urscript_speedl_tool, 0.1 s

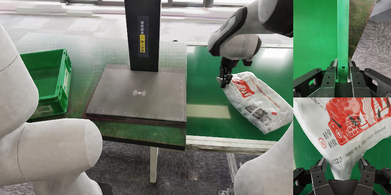R 372 631 717, 0 100 -1, -11 -1 -99, 57. L -527 569 514, 1 100 0, 21 0 -98, 15. Camera 671, -1 72 69, 100 1 0

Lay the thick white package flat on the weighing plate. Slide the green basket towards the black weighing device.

speedl(in_tool([0.000, 0.000, 0.000, 0.00, 0.00, 0.00]), a=5) # right
rq_move(203) # right
speedl(in_tool([0.002, 0.002, 0.001, 0.00, 0.00, 0.00]), a=5) # left
rq_move(255) # left
